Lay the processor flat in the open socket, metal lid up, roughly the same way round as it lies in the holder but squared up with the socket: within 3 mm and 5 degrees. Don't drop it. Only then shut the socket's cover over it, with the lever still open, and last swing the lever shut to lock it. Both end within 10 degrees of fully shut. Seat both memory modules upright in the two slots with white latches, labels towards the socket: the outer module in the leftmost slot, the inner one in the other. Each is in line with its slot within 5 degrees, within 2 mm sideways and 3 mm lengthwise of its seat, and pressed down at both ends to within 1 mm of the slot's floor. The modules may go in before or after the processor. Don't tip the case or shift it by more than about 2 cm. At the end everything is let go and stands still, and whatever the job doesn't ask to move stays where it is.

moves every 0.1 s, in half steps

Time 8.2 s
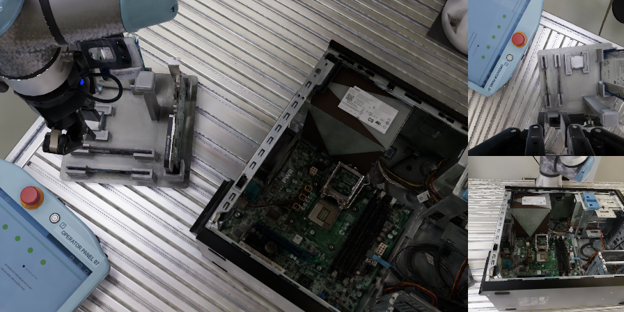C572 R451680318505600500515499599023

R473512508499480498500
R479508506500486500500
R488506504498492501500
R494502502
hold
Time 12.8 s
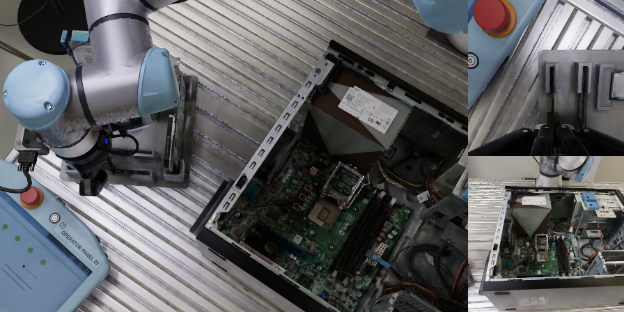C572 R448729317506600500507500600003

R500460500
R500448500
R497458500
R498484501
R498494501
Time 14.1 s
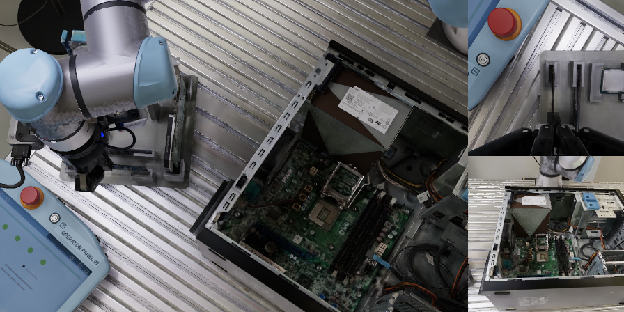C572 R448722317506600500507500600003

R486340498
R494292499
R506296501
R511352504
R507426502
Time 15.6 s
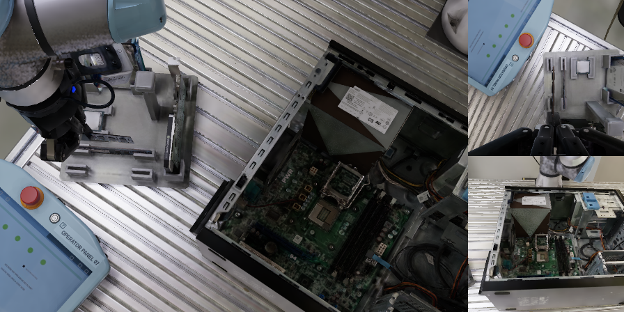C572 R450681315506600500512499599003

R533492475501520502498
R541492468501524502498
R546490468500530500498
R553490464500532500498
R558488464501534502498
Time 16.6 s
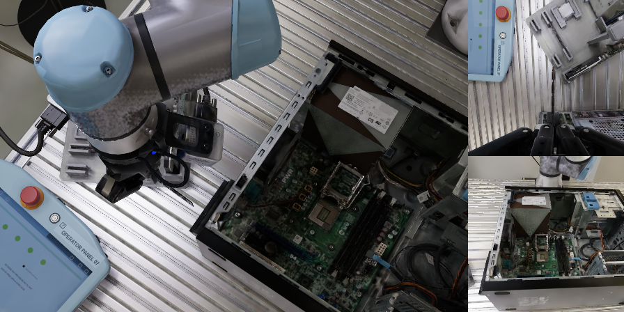C572 R476677300503600498561499579003

R585492463500546500498
R586494465500550500498
R590494467500550500498
R591498468500550500498
R594498471500550500498
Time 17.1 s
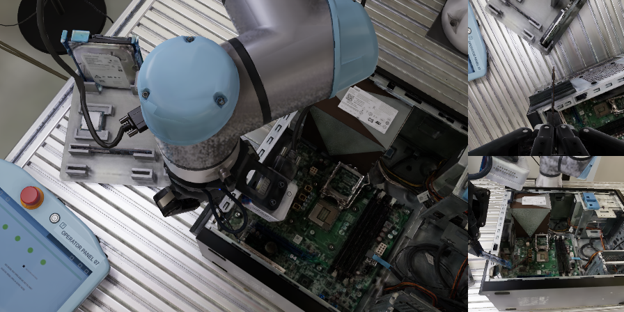C572 R495676292503600497587499550003

R595500476500550500498
R594500479499550498498
R594502481499550498498
R592504485499550498498
R592506488499548498498
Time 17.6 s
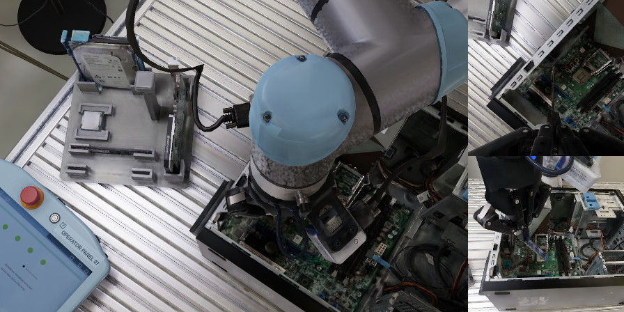C572 R516676288502600496599498513003

R588508491499546498498
R587508492499544498498
R585510496499544498498
R579510498499542498498
R574510501499540498498
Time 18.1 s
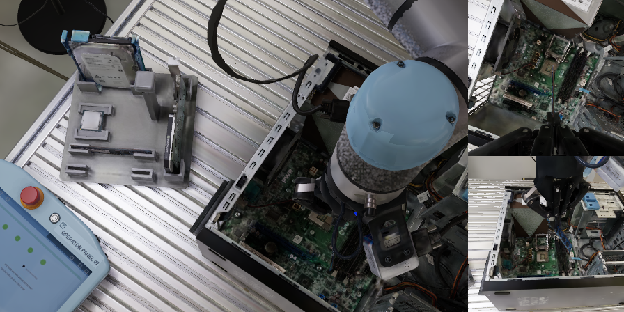C572 R535678287502600495598497479003

R568510501499536498498
R565510503499534498498
R560510502499532498498
R552510503499528498498
R545510503499524498498
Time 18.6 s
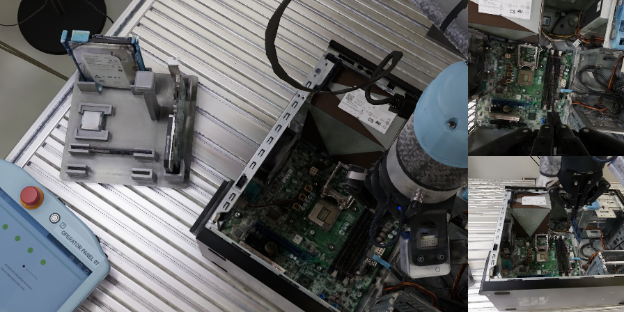C572 R548680288501600493589496455003

R538508504499520498498
R531506504499516498498
R522504503499512498498
R514504502500506500498
R507502500
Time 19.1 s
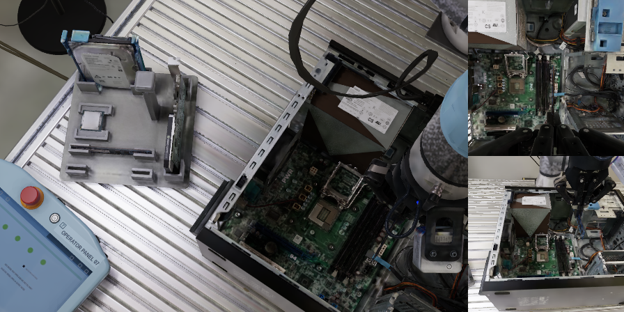C572 R553681289501600493584495446003

R504502499
hold
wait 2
R498520497
R491568492
R489630488
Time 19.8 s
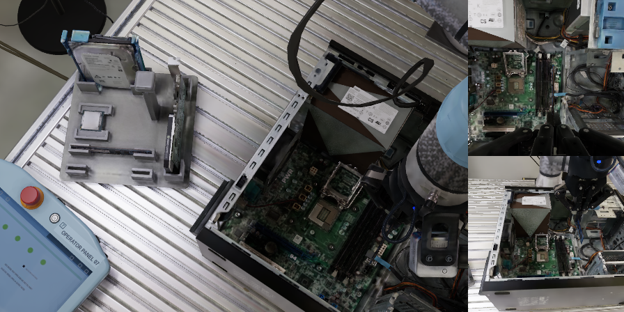C572 R553688287501600493584495446003

R497676492
R508682501502502499498
R516660511
R516608511
R508552507
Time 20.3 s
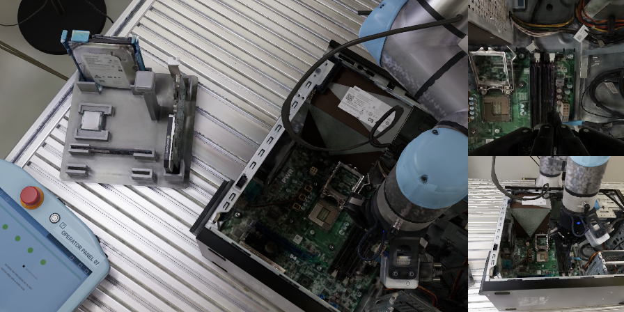C572 R554721288501600493584495445003

R503514500
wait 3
R501504502
R500508500
R500510500
R500510500
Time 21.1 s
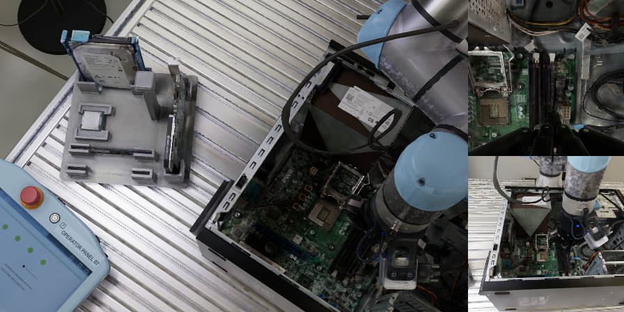C572 R554723288501600493584495445003

R501510502
R501508502
R501508502
R500506500
R500508500
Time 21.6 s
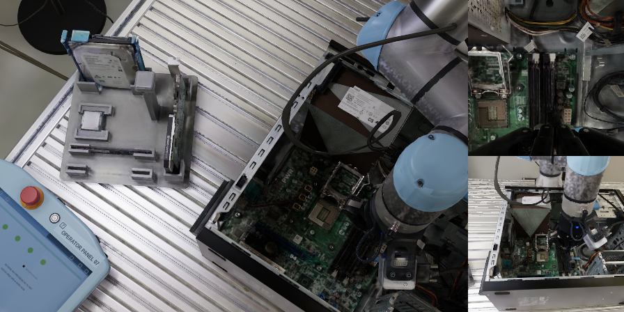C572 R554724288501600493584495445003

R500508500
R500506500
R501506502
R501506502
R501506502
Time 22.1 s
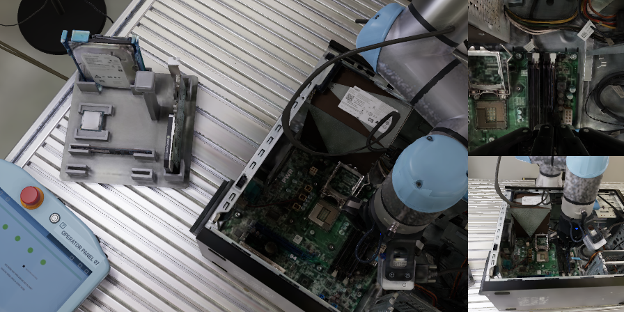C572 R554725288501600493584495445003

R500506500
R500506500
R500506500
R501506502
R501504502
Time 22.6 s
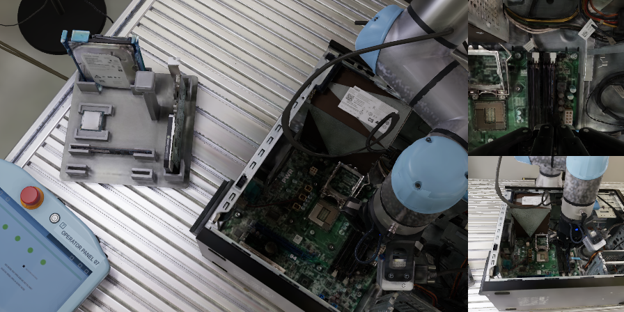C572 R554726288501600493584495445003

R501504502
R501504502
R501504502
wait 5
R501502502500500500514
hold
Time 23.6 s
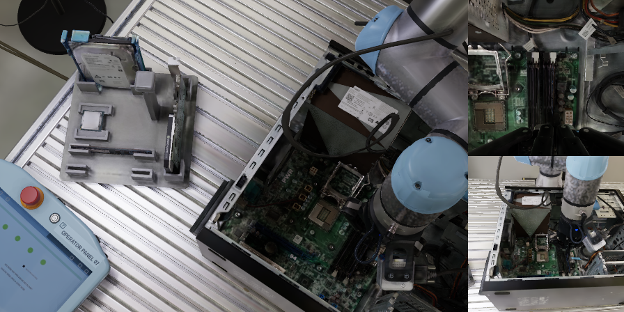C572 R554727288501600493584495445009

hold
R498500501500500500491
R498500501500500500489
R500500500500500500490
hold
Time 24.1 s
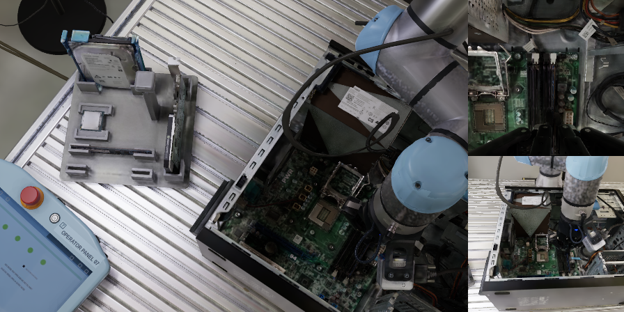C572 R554727288501600493584495445005

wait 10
R500488500
R500468500
R497456500
R497468500
R497488500
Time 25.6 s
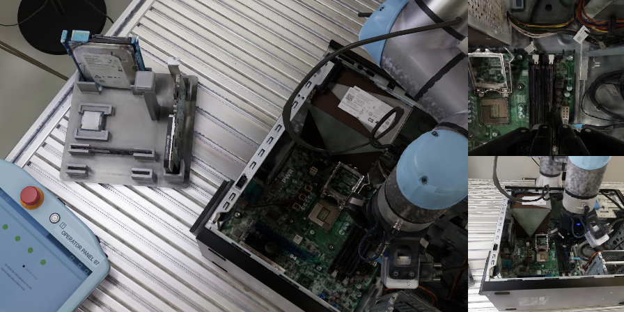C572 R555721288501600493584495445006

hold
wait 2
R496482498
R490442493
R487388490
R490344490
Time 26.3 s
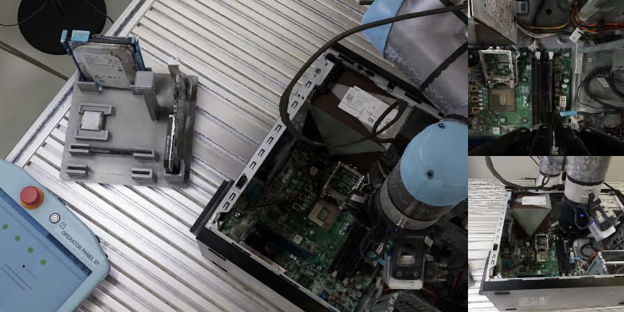C572 R553709287502600493584495445006

R500328500
R508342507
R510390510
R506446505
R501486502
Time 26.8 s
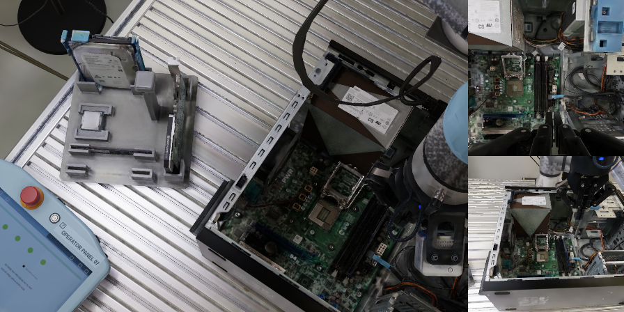C572 R554684288501600493584495445006

hold
hold
hold
R500490500500500500517
R500482500500500500517
R500484500500500500516
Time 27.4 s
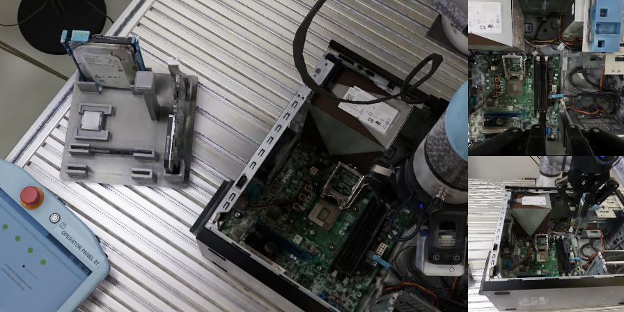C572 R554682288501600493584495445021

R500492500
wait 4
R498500501
R494498499500496500500
R487498500500492500500
R478496497500488500500
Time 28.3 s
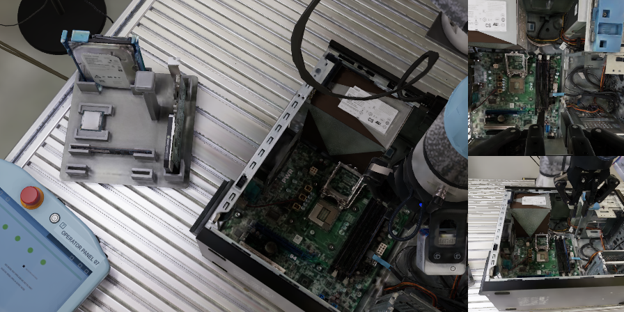C572 R553681288501600493585495448023

R470496497500484500500
R462494496501480502500
R456494498501476502500
R449494499501474502500
R444492500501470502500
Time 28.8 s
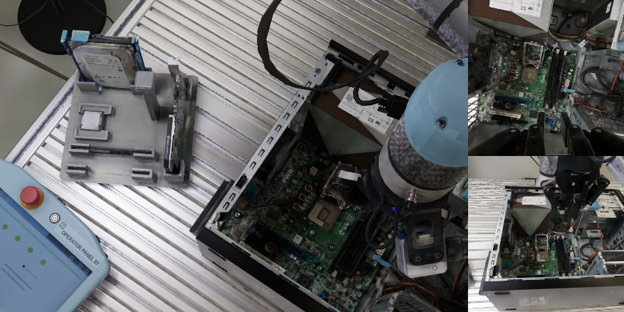C572 R544680288501600494593497463023

R439492499501468502500
R433492501501464502500
R427494503501462502500
R422494507501458502500
R419494509501458502500
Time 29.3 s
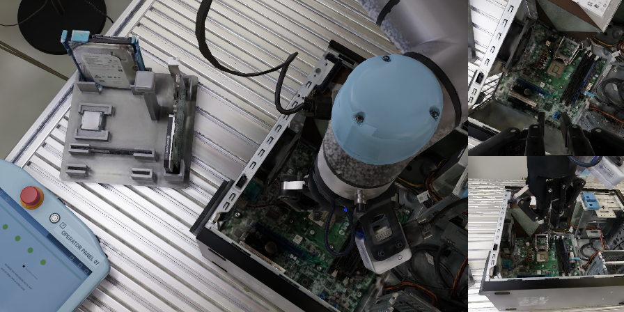C572 R530678288501600495599498489023

R416496511501456502500
R415496514501454502500
R412498517501452502500
R410498521501452502500
R409500522501452502500
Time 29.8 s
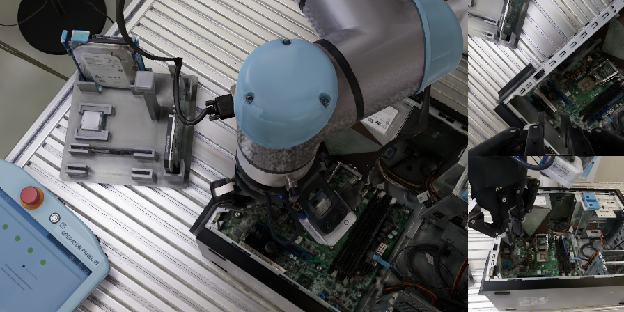C572 R511676292501600496597500525023

R408500527502452499500
R407502530502450499500
R410504533502450499500
R411506535500450500500
R413506538500452500500
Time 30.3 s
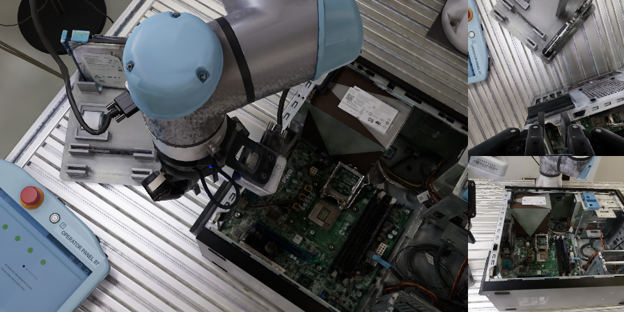C572 R490676299503600498580499560023

R413506541500452500500
R419508542500454500500
R420510543500454500500
R426512544502456499500
R428510545502458499500
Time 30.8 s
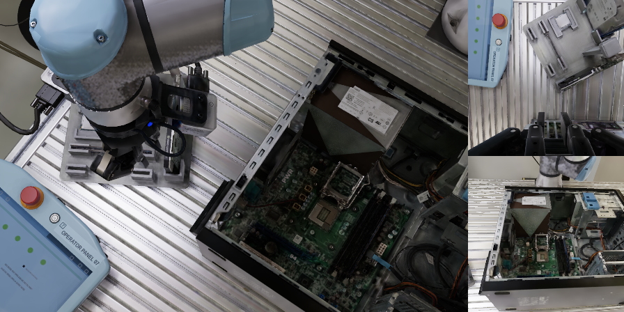C572 R470678309503600499551499586023

R432512546500460497500
R437512546499462498500
R443512544499464498500
R447512540499468498500
R453512538499470498500
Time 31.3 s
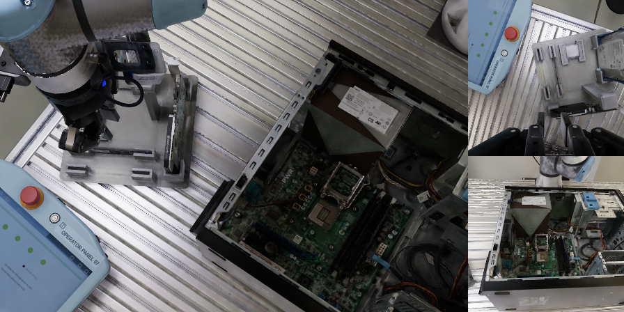C572 R457680319505600499525499597023

R458512534499474498500
R465510529499476498500
R469510526500482500500
R476508521500484500500
R482506516500490500500
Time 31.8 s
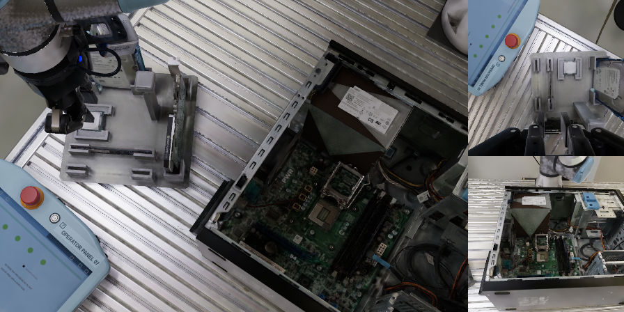C572 R450681325505600500509500600023

R489504508499492498500
R495504504
R498504501
R500504500
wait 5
R496524498
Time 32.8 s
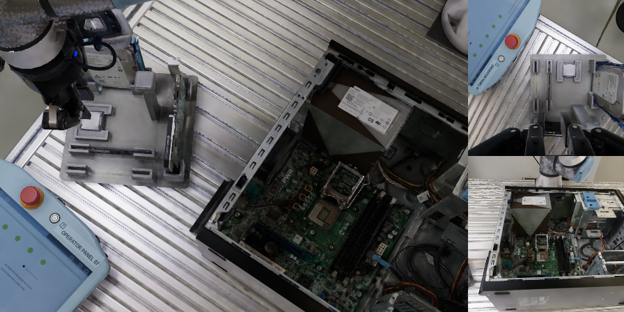C572 R449682326505600499506500600023

R490576497
R490640497
R496678498
R504672499
R507624500
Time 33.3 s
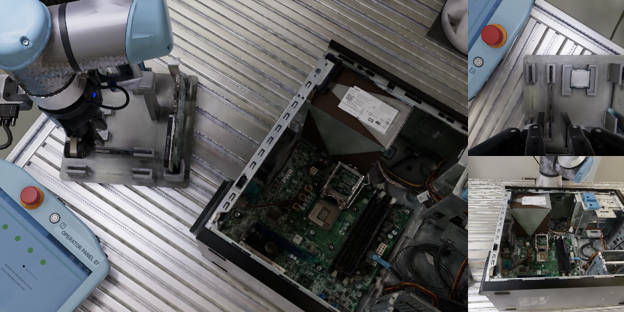C572 R448712326505600499506500600023

R507560500
R503516498
hold
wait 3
R500526500
R501574502
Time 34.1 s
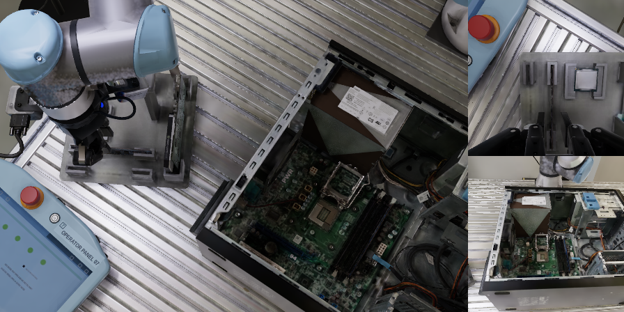C572 R449719325505600499506500600023

R502594503
R504564502
R501520502
hold
hold
hold
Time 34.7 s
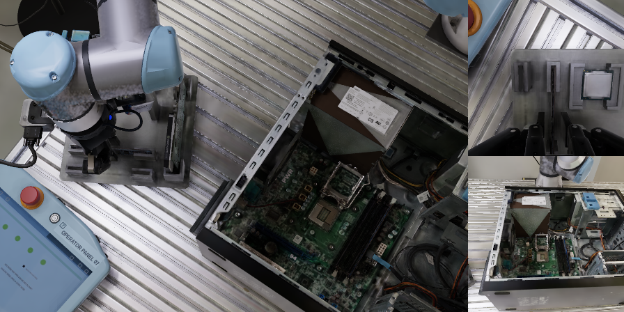C572 R449729326505600499506500600023

R500500500500502500477
R500500500500502500477
R500500500500502500478
R500500500500500500495
hold
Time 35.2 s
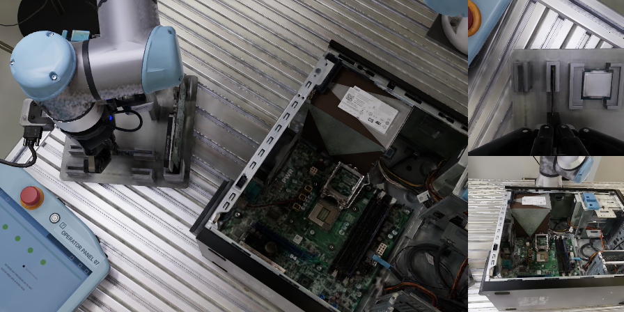C572 R449729326506600499507500600003

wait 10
R498486501
R498460501
R498446501
R497458500
R498482501
R498494501
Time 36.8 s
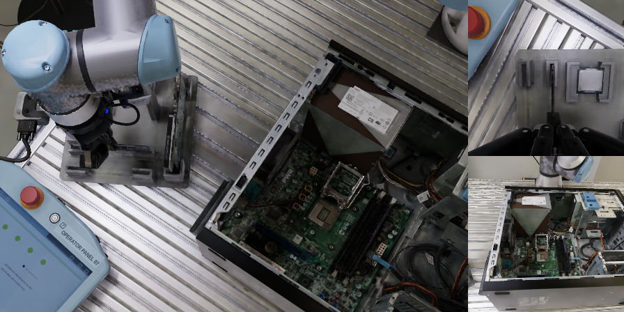C572 R449723326506600499507500600003

R498494501
R498494501
R498494501
R500496500
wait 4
R496476498
R489418498
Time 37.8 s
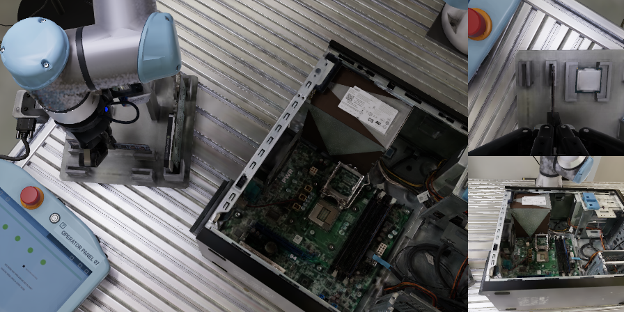C572 R449720326506600499507500600003

R486344498
R493294498
R506296501
R511350502
R507428502
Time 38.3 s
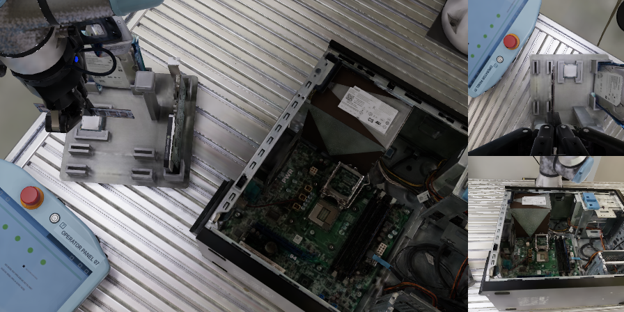C572 R449684325506600499507500600003

R501480502
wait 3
R502500499
R505500496503504500498
R510498490503508500498
R517496482501512502498
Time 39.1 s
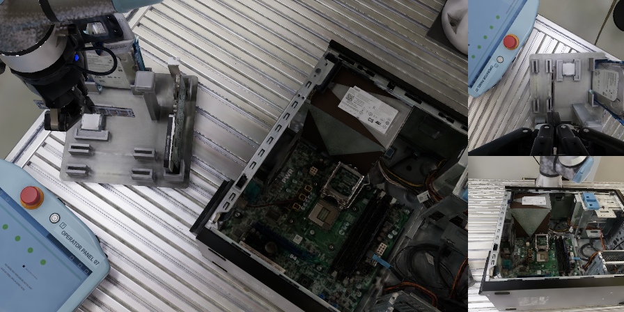C572 R450681325505600500510499599003

R525494476500516500498
R531494471501520502498
R537494467501524502498
R543494464501526502498
R547492462501530502498
